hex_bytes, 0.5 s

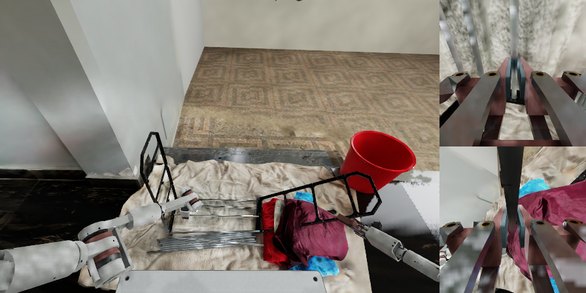R 477 778 376, -40 47 78, 62 77 -14, 11. L -174 1007 511, -12 97 19, -3 19 -98, 8. Base. Camera 1045, 0 71 71, 100 0 0

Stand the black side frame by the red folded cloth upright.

84D77C7ED7C17D07A0FFF800800800800801817FFF800800800
